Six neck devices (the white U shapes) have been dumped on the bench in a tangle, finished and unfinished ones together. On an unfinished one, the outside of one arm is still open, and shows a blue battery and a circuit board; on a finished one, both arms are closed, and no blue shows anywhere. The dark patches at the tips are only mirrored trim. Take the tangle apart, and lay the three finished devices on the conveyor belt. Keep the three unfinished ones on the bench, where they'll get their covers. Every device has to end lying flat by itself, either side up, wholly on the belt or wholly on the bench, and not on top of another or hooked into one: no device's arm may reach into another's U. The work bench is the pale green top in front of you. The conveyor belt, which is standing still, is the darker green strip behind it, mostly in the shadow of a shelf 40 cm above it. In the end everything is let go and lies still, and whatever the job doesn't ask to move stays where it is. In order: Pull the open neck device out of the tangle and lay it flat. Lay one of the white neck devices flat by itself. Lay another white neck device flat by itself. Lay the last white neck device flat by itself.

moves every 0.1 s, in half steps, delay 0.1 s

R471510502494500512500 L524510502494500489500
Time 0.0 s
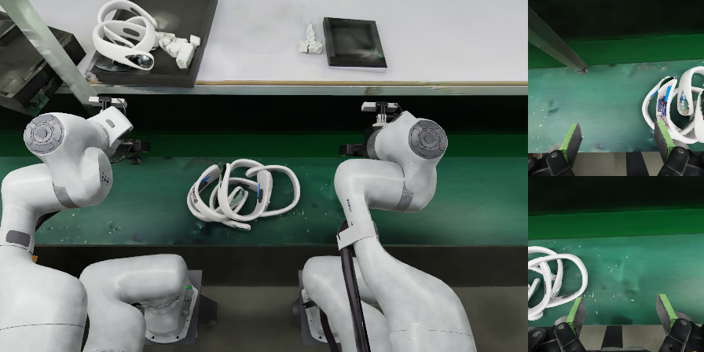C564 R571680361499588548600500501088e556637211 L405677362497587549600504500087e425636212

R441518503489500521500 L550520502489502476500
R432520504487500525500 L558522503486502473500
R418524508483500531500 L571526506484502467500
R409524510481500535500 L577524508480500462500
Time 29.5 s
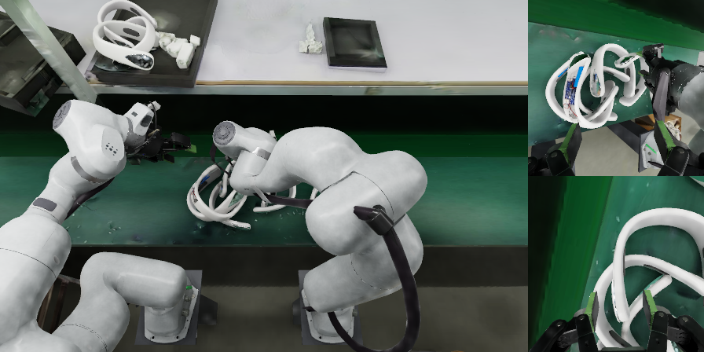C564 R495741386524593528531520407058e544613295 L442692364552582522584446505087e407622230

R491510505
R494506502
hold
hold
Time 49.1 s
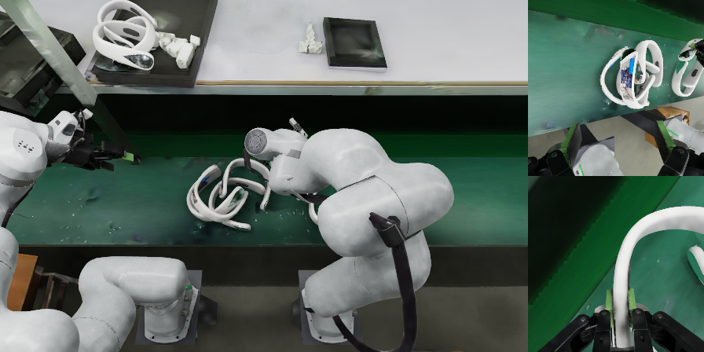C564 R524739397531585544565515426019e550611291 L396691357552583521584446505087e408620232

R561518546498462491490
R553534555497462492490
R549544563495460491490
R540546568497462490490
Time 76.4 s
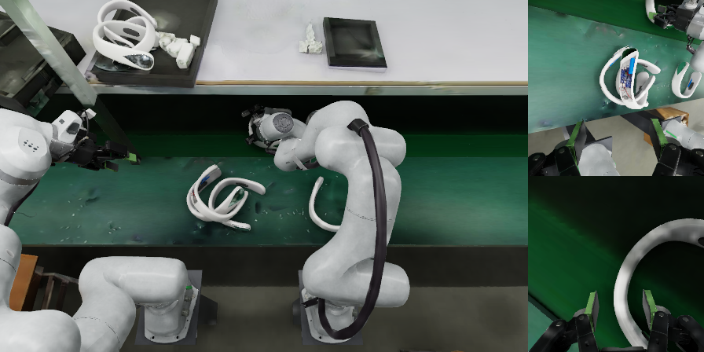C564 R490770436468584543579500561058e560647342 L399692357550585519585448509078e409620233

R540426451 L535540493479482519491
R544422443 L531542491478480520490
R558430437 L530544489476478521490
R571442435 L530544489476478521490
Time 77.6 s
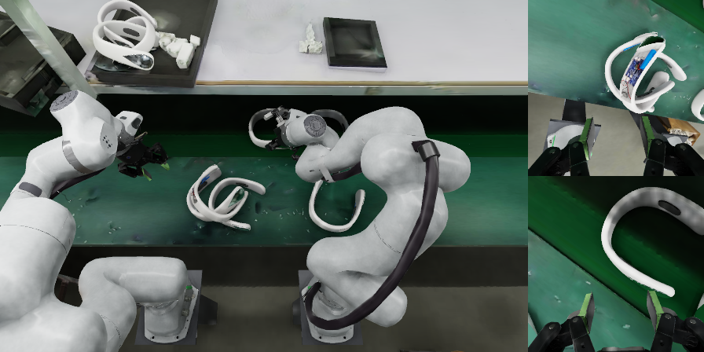C564 R513751416469586541579499562068e578627319 L418704355527596501588475540058e416617238

R567460450502504503509 L519544498475480520500
R555466463502504503500 L513536500479484516500
R562468462501506502510 L514536502479486516500
R563470461501506502510e527476431 L515536503478484517500
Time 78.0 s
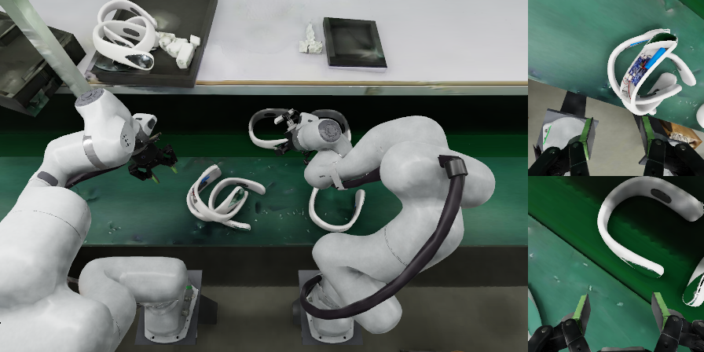C564 R522747409468585542578499562078e585624310 L423709354520598494586485549058e418615242

R571466457501506502510 L521536504475482520500
R557474469 L514530505479486516500
R561474468503506500500 L516530505478486517500
R563474466 L520532502475484517500
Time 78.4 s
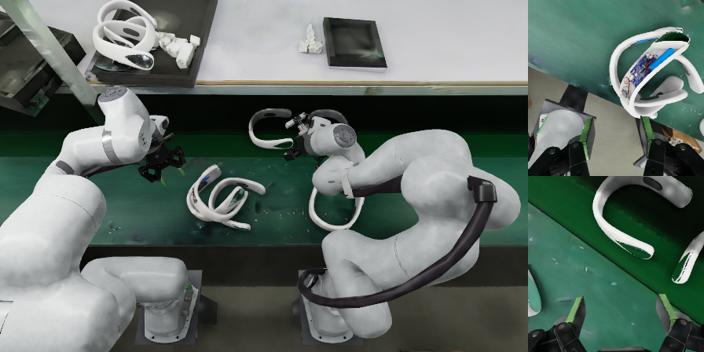C564 R532744402469585542579499562088e592621300 L428713354514598487583495556058e420613247

R567466463 L526534500474482518500
R552470475504504505500 L517528499477488516500
R550466476503504508500 L520530500477488516500
R549462475504502512500 L522530498474486515500
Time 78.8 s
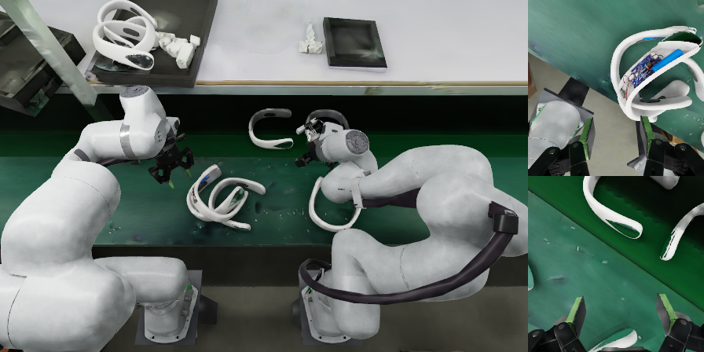C564 R542743395473587541579496561088e595620289 L432717354508598480579506562058e422611254

R555454470504502512500 L529534495471484518500
R539454482507500515500 L522528498475488514500
R539450482509500515500 L523530500477488516500
R538448483509500515500 L522530498477488516500
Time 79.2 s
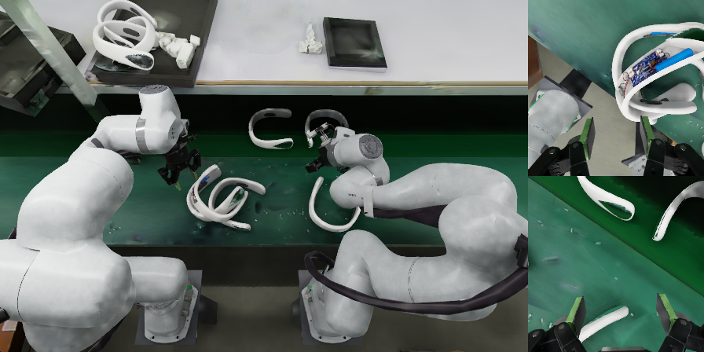C564 R552742388474588539580496560088e602622277 L437720353504596472573517566058e423610262

R539450482508500514500 L520528497477486516500
R537450486510502513500 L520526497477488513500
R527454492510502513500 L516522498480490510500
R511460501510502513500 L512524496480492510500
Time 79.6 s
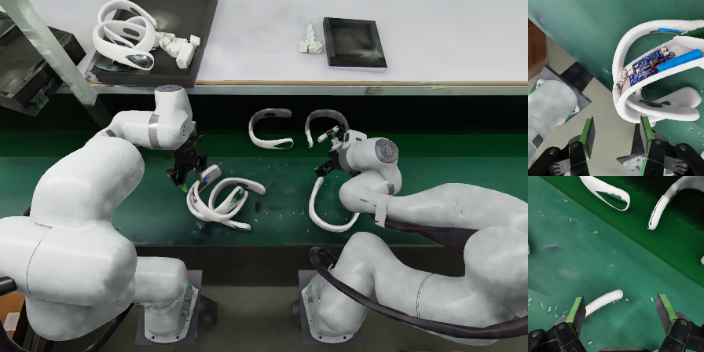C564 R559739383473588539579498561088e609627265 L440724353500593464568526569058e424609270

R500464510509502511500 L509524495481492512500
R495468516509502508500 L508524494481492512500
R495470519508502507500 L508524494483492511500
R498474520508502507500e525526486 L507522492485492509500
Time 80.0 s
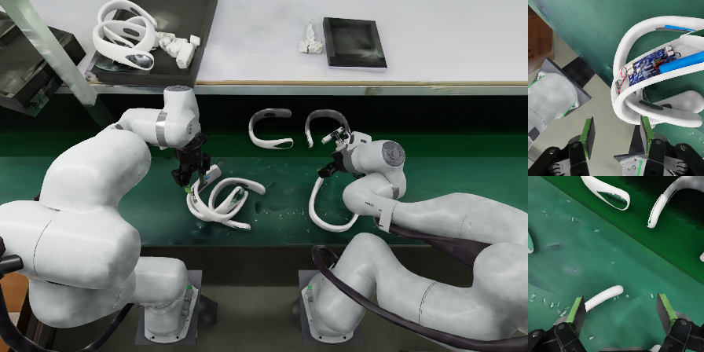C564 R560738382471587540579499561088e611630260 L442727352498591459564533570058e424609275

R499474518508502507500e527528486 L507522492485492509500
R499476518506504508500 L505520491485494509500
R502480516505506506500 L504516492486496508500
R504488512502504506500 L502512496488498507500
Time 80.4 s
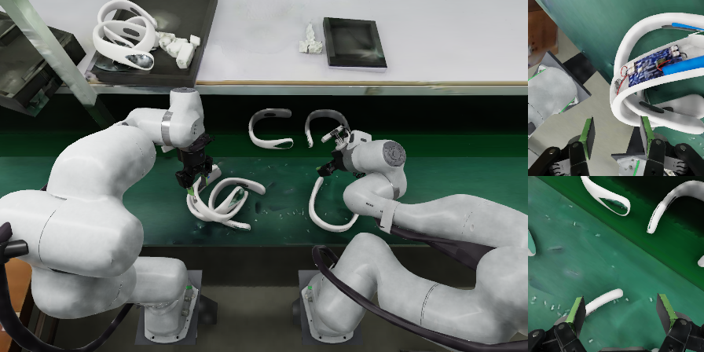C564 R559735383470586542579498561088e613632259 L444729351497589455560537571058e425609279

R505498506 L499508498491498505500
R504504502 L496504498492498503500
R500506500 L495504496492500503500
R498504501 L495502496492500503500
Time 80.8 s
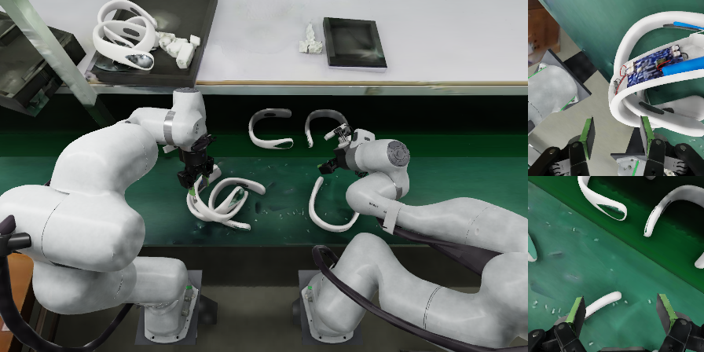C564 R560734384468584543580500560088e615635257 L444730351496589454559539570058e425609282

R496504501 L496504498494500502500
R496504501 L498504501
R497504502 L498504501
hold
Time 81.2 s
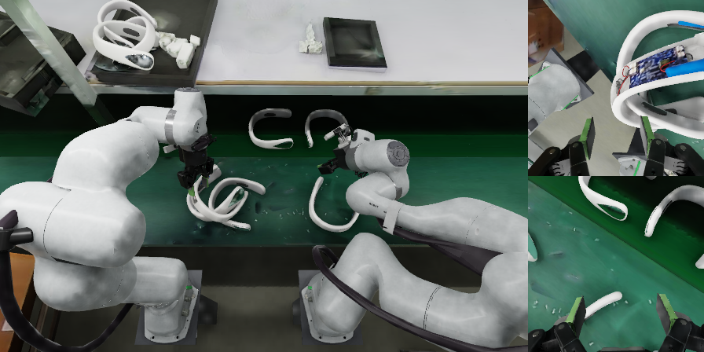C564 R559734384468584543580500560088e615635257 L444730351495587451559542569058e425610283

R501504502
R504502502
R506502501
R506502501
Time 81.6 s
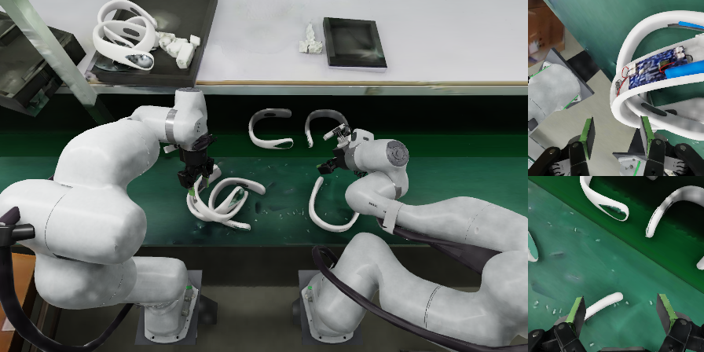C564 R559734384468584543580500561088e615635258 L444731351495587451559542569058e425610284

R503502500
R503504500
R502504499
R502504499
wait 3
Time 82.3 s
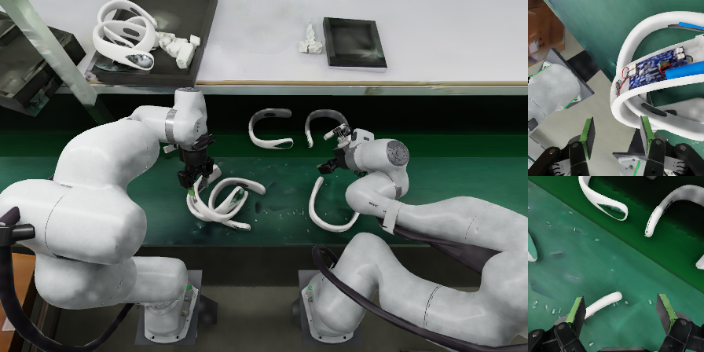C564 R559735384468585543580500560088e615635258 L444731351495587451559542569058e425610284

hold
hold
hold
R498496501
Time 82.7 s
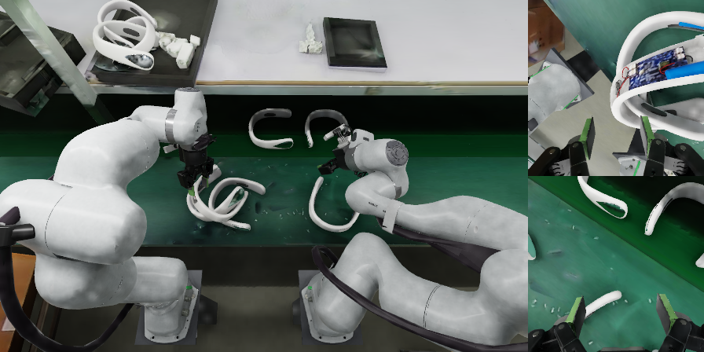C564 R560735384469585542580499560088e615634258 L444730351495587451559542569058e425610284

R498496501
R498496501
R498496501
hold
L499502496
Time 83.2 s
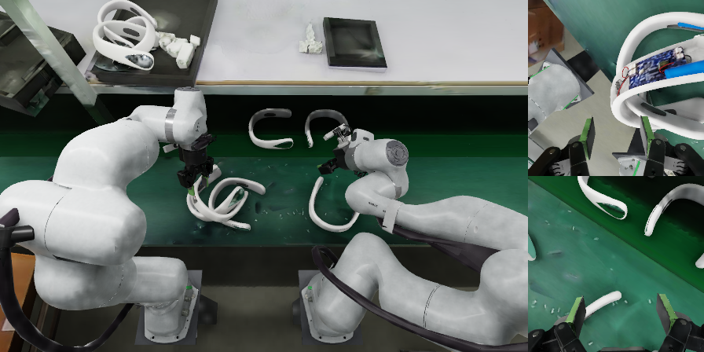C564 R560735384469585543580499560088e615634258 L444730351495587451559542569058e425610284

L499502496
L498526478
L499544466
L500546467
L501550469504498499500
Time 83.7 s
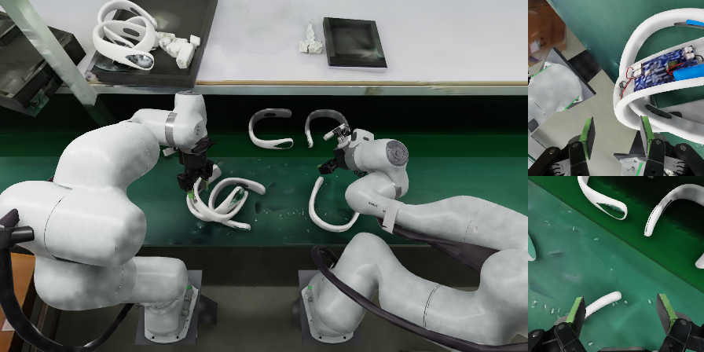C564 R560735384469585543580499560088e615634258 L443733348495586450558543569058e425610283

L503546475
L506540478506498498500
L508536481
L509530485
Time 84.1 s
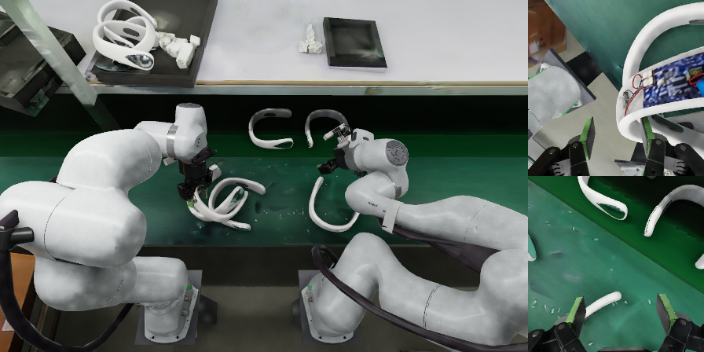C564 R559735384469585543580499560088e615634258 L442739344494586450558544569058e425610283

L510526490
L512522493505498496500
L513518497505498496500
L513518497
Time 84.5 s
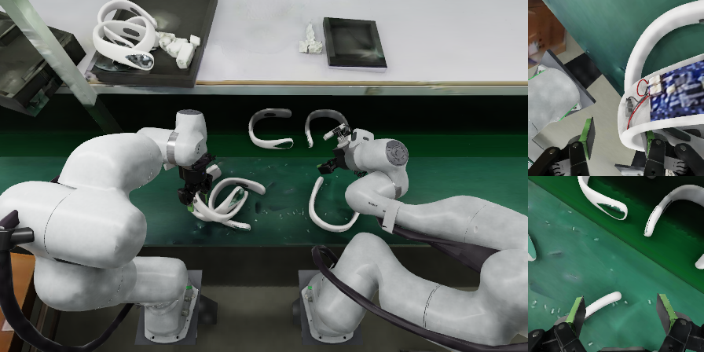C564 R559735384469585543580499560088e615634258 L441743341494587450558544569058e425610283

L515518496
L515520496
L516516498
L516512501
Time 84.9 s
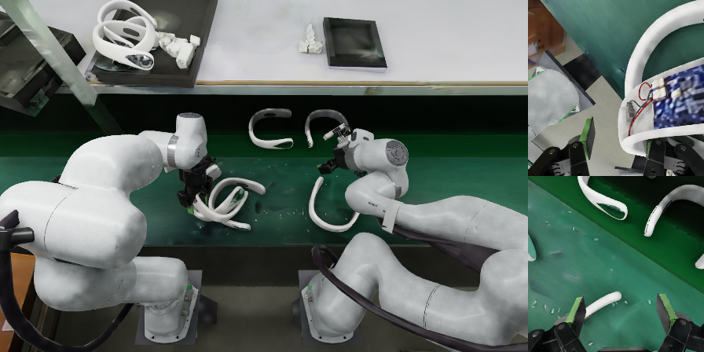C564 R559735384469585543580499560088e615634258 L441745340493587451558543569058e425610283

L515508503502496496460
L516506505502496496460
L515506503502496496460
L511504501500498497460
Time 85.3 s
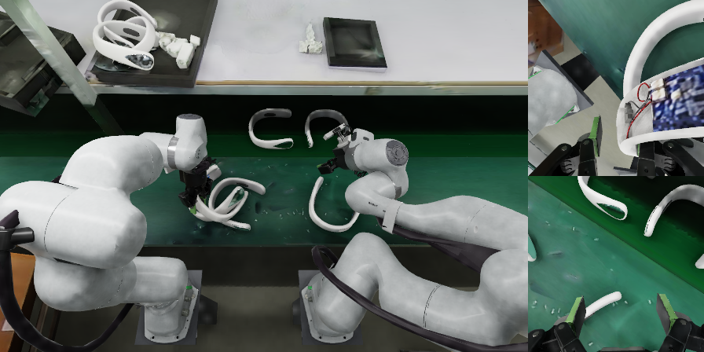C564 R559735384469585543580499560088e615634258 L442746340495587452558542570032e425610283

L506504501499500498477
L502502499499500498481
L502502499499500498481
L502502499499500498481
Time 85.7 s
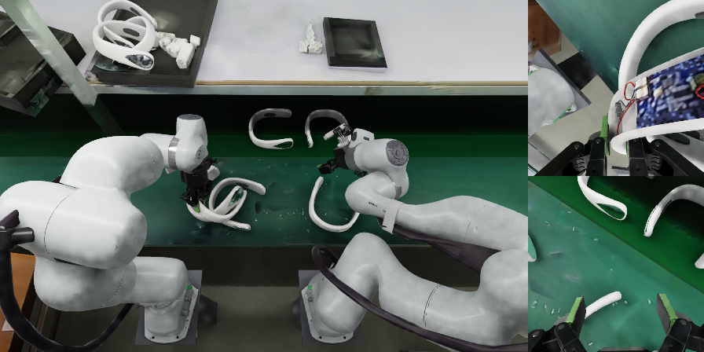C564 R560735384469585543580499560088e615634258 L443746340495588452558541570020e425610283

hold
hold
hold
hold
hold
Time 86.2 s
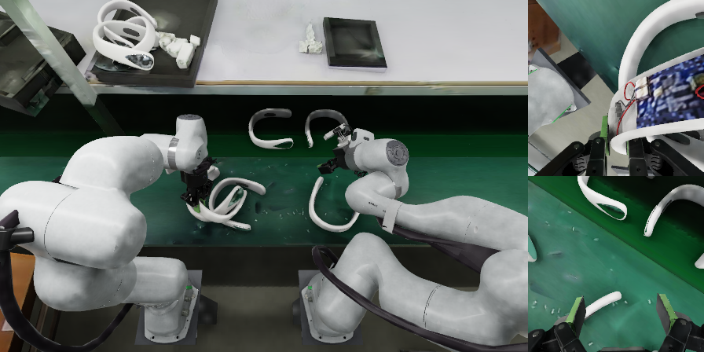C564 R560735384469585543580499560088e615634258 L443746340496588452558541570020e425610283

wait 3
L511490494
L520480490498500501490
L537458476
L550438466
L561414455
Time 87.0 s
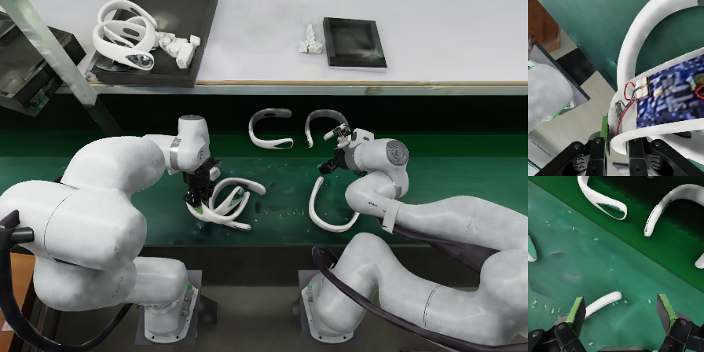C564 R560735384469585543580499560088e615634258 L447745338497587450559541569020e426609282

L564398452504498505490
L544414466506496508490
L521438481508496507490
L501462494506494508490
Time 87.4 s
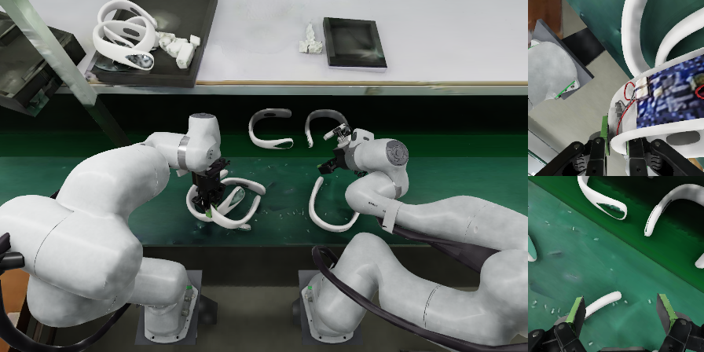C564 R560735384469585543580499560088e615634258 L456736332497586449561542567020e426609274

L493478498505494506490
L492486496502494506490
L492486496502494506490
L492486499502494506490
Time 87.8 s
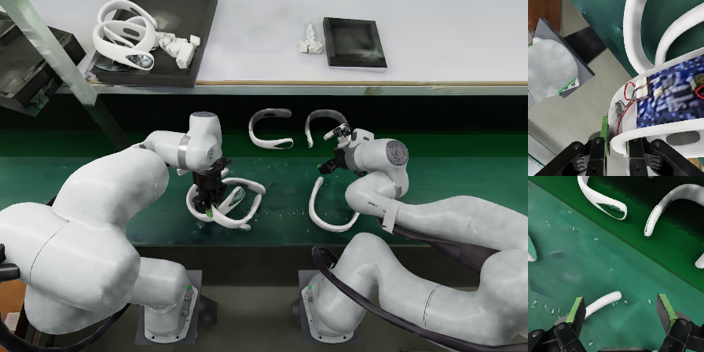C564 R560735384469585543580499560088e615634258 L457734332496587450560542568020e426609270

L492486499504496505490
L493490501
L493494501
L494500499
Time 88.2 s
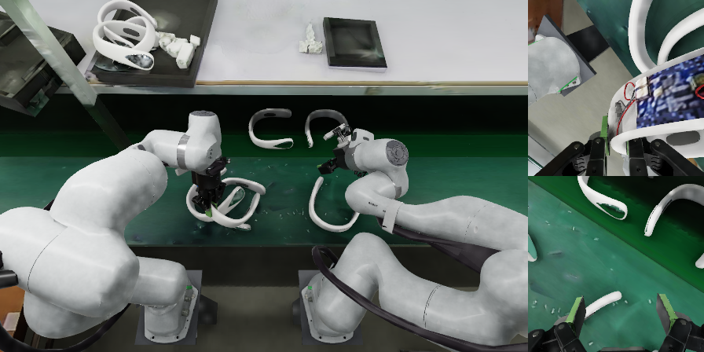C564 R560735384469585543580499560088e615634258 L456732331496587451558542570020e426609269

L496502501
L497504500
L498504501
hold
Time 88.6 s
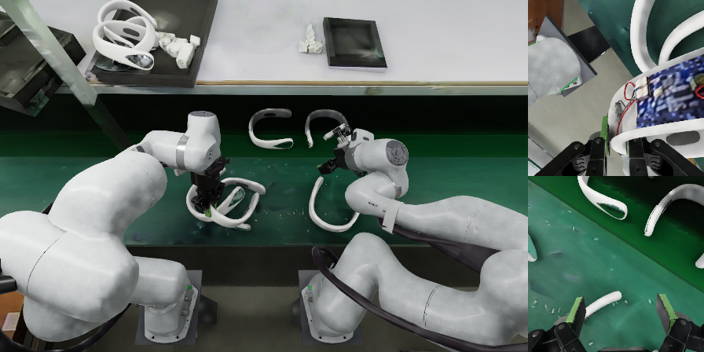C564 R560735384469585543580499560088e615634258 L456732331496587451557542570020e426609266

L500502503
L501502504
L501502504
L501502504
L501502504
L501502504
L501502504
L501502504
L501502504
L501502504
L487472500505494494490
L474440495509488485490
L437416494517480476490
L406398487524474469490
L394424484525472468490
L397460479525476468490
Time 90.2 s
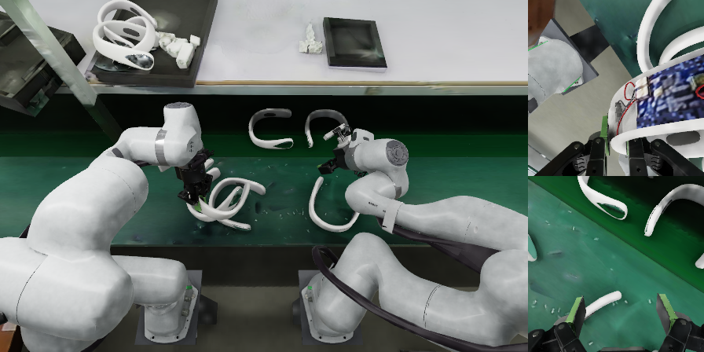C564 R560735384469585543580499560088e615634258 L446722334506590457553534577020e424610257

L407494479523478472490
L438508480514486479490
L443524491515488481490
L440534501516488482490
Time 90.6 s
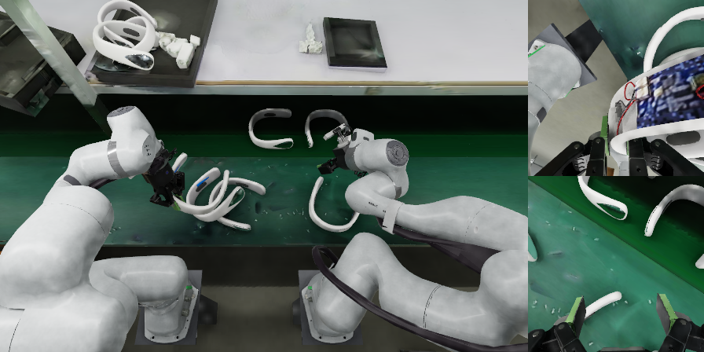C564 R559735384468585543580499560088e615634258 L432719333522592467547520586020e423614244

L429542510518486478490
L442534504515488483490
L442538504514486482490
L442544510514486482490
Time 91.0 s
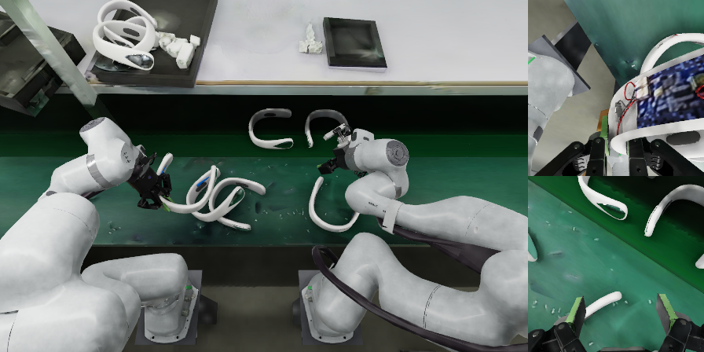C564 R559735384468585543580499560088e615634258 L422725334531592476541510590020e422614243

L434554513517486479490
L447548511511488481490
L446552512510488480490
L447556516511486479490
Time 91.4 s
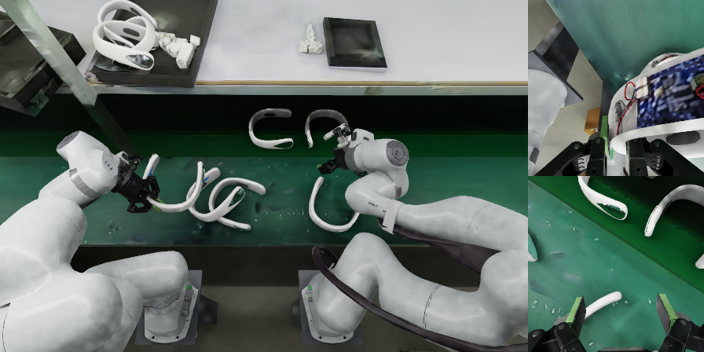C564 R559735384468585543580499560088e615634258 L412731336539591485535500594020e421613246

L440562521514484476490
L455550517511486479490
L451552518508490484490
L447552523504492489490
